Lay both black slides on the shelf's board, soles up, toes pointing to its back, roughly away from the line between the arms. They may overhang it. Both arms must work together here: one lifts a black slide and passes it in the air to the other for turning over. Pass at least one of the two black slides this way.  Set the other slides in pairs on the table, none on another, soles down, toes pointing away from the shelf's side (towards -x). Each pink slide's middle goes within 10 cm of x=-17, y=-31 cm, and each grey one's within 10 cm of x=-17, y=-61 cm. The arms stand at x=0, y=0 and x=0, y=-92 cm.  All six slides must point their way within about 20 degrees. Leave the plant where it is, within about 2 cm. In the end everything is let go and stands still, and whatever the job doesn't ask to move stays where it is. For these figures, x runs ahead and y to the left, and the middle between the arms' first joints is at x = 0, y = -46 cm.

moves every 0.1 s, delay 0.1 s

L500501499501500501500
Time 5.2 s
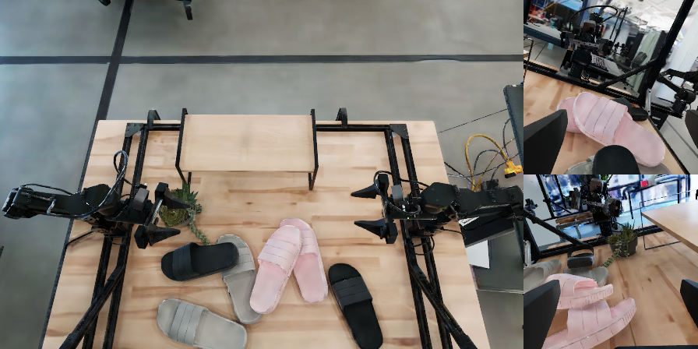C565 R557712323401512506508520598080 L451710316599496487487463408080

L500503498504501503500
L501507496509502507500
L501509494514503510500
L500512491518505512500
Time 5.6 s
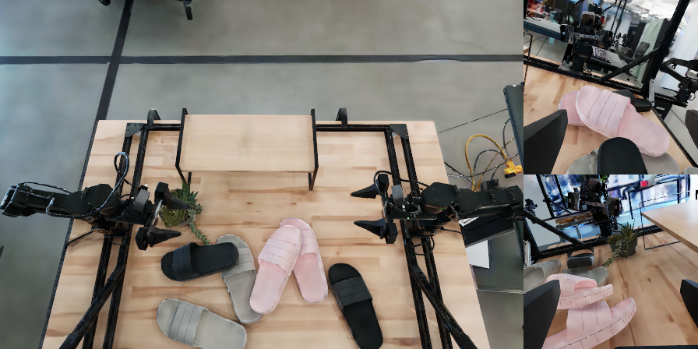C565 R557712323401512506508520598080 L451712315599504485487470406080

L499514490522507514500
L498517489526509516500
L497518488528512517500
L495518487529515518500
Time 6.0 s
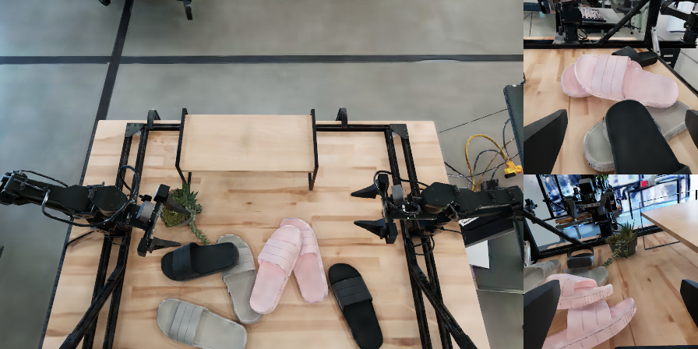C565 R557712324401512506508520598080 L451718310593529479479498402080

L493518487530517519500
L491518487531520519500
L490517488531522518500
L489516490529523517500
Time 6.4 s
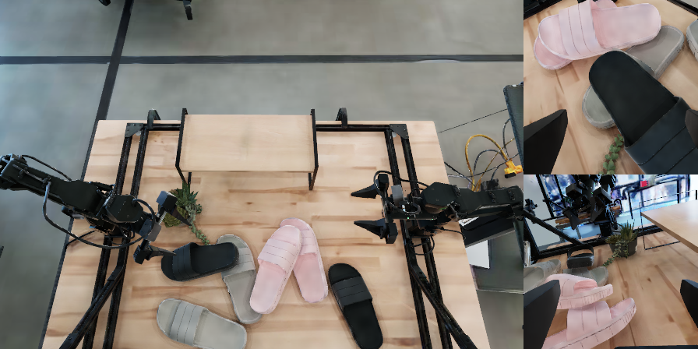C565 R557712324401512506508520598080 L448725305576561477452528417080

L488514491527525517500
L487513493526525517500
L487511493523524516500
L489508494519523514500
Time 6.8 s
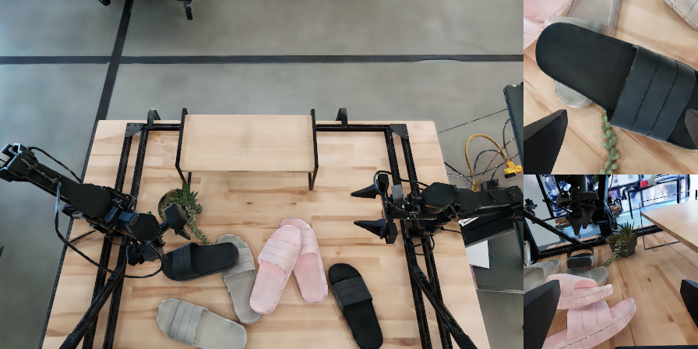C565 R557712324401512506508520598080 L443731302550585483421537452080

L491506496516520512500
L492504496513517510500
L493503498510512507500
L496502499505507504500
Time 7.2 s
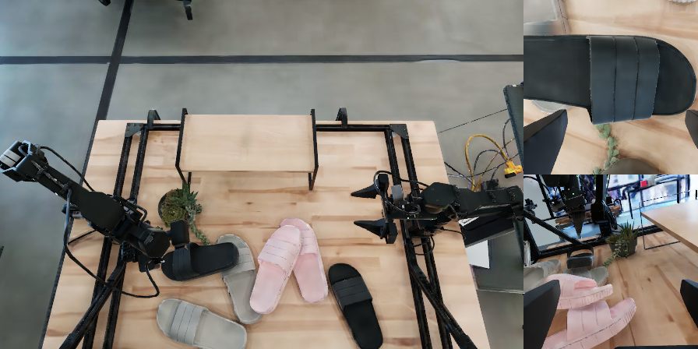C565 R557712324401512506508520598080 L439734300532594491407530481080

L499500500502503502500
hold
hold
hold
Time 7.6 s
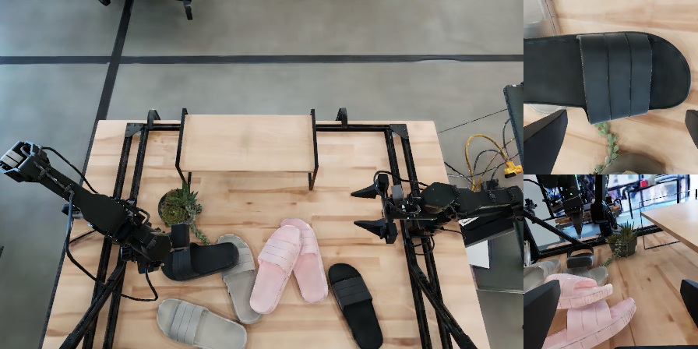C565 R557712324401512506508520598080 L439734300530595493405528486080

hold
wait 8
R499499499502500498486 L501502499
R498497499505499497486 L501504498501499499500
R494495497511498494491 L503506495503498499500
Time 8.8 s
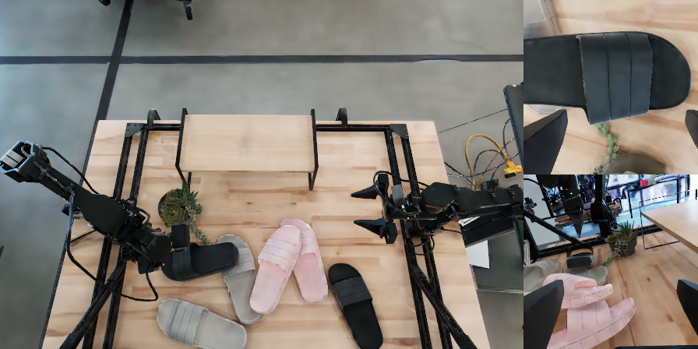C565 R557712323401513506508518598071 L439734300530595493405528487080

R491494496515498491500 L505508494505497499500
R489494494517497491500 L506511494505497499500
R489496495517497491500 L506511494504498499500
R488498495517497491500 L505512496503499500500
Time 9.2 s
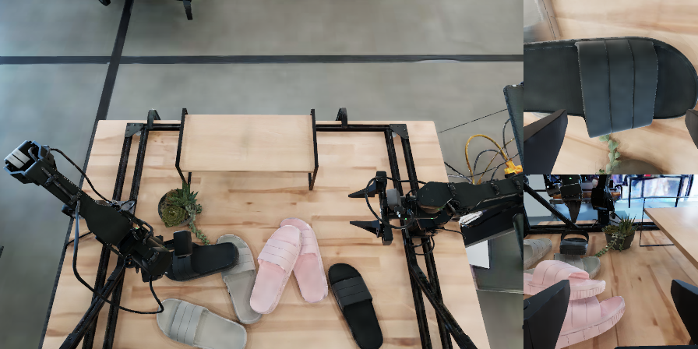C565 R553710322403523506506497600066 L440738297531595500406530486080

R487497495518496491500 L504512498
R487499495518496491500 L504512500
R487499495519496492500 L504513501
R488501495519496492500 L505513501
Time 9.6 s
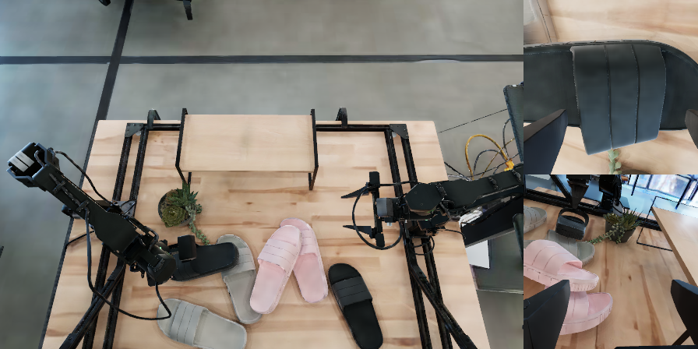C565 R548709319406533508498472596066 L442742297531595502406531485080

R488500495518496493500 L505513500
R488499495519496493500 L504513500
R488500495519496493500 L504513500
R488499496519496493500 L503511501
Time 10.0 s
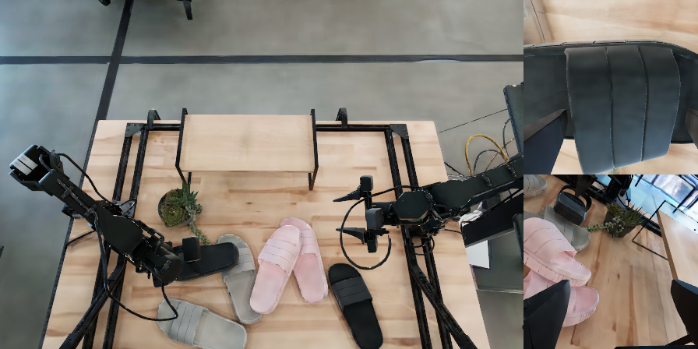C565 R543709317409540512489449585066 L444748297531595502406531485080

R488498496519496494500 L503509501
R488496496519496494500 L502506501
R488496496519496494500 L501503500
R487494496518496495500 L500502500501500500460
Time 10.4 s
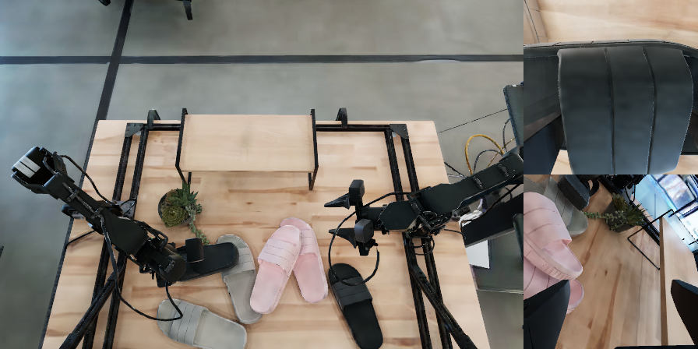C565 R539709315412545518478430568066 L445751297531595502406531485080

R488493496518496495500 L500502500500500500460
R493496497511498496500 L500502500500500500467
R493495497510498497500 L500501500500500500478
R490494497512498497500 L500499500500500500478
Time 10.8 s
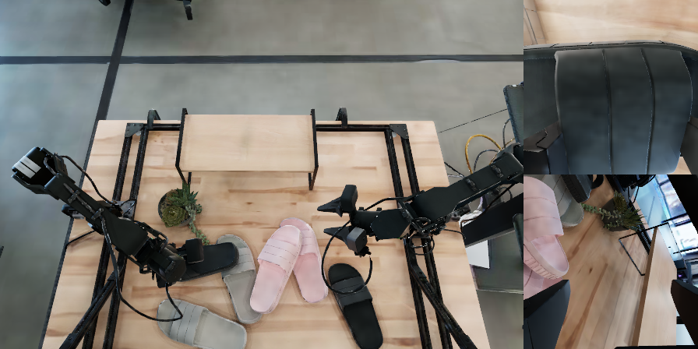C565 R535707314414546523471419551066 L445751297531595502406531485057

R490493497512497497500 L500499500500500500479
R491492497511498497500 L501497500
R490492497511498497500 L500496500
R489491496513498496500 L500494500
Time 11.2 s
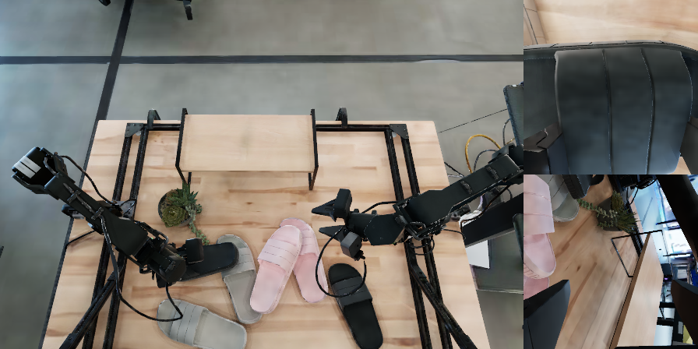C565 R531704313415545527466413537066 L445751297530595502406530485057

R492494497509498497500 L500496500
R489491495511498497500 L501485500
R483485493516497496500 L501473500
R486487495514498496500 L500476499
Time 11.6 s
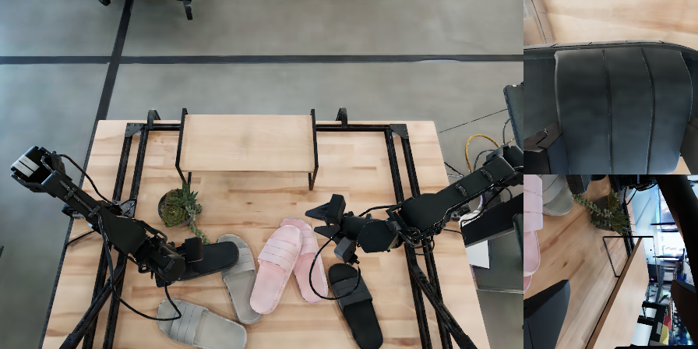C565 R526701311416544531461410521066 L445746297531595502406531485057

R492493497508499497500 L499486500
R495497498504500499500 L500491500
R495497498504499499500 L500491501
R496497497504499499500 L501491500
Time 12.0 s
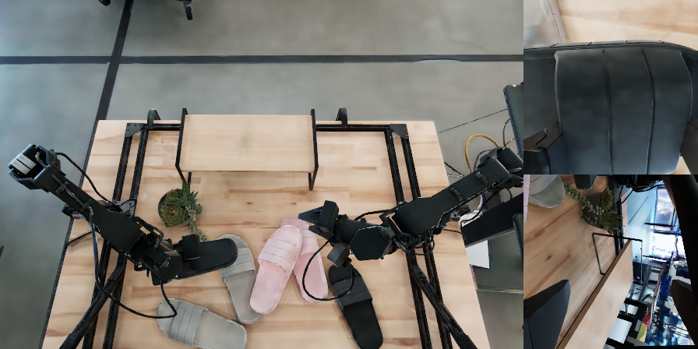C565 R523697310416543535458410510066 L445740297530595502406530485057

R496497498503500499500 L500493500
R496498499503500499500 L500494500
R496498499 L500494500
R497498499502499499500 L501494499
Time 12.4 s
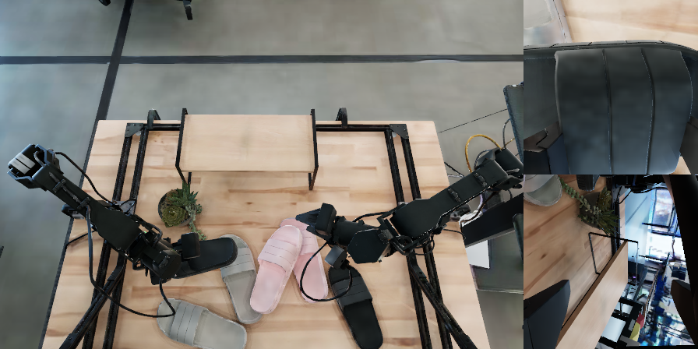C565 R522696309417542535457410506066 L445738297530595502406530485057

R497499499503499499500 L501494499
R497498499503500499500 L500494500
R497499498503500499500 L500494500
R498498499 L500496500
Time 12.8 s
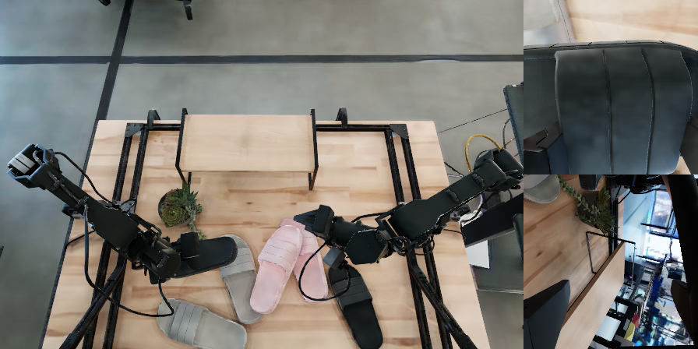C565 R520695309417542536456410503066 L445736297530595502406530485057

R496497498503499499500 L500494500
R493495498505499499500 L500489501
R495497498504499499500 L500492500
L501497500
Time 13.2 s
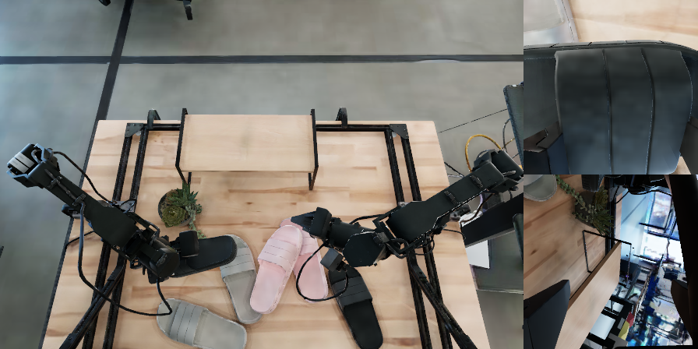C565 R519694308417541537455411498066 L445733297530595502406530485057

hold
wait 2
L504496501501500499490
L515487502502501498490
L529477506504503498490
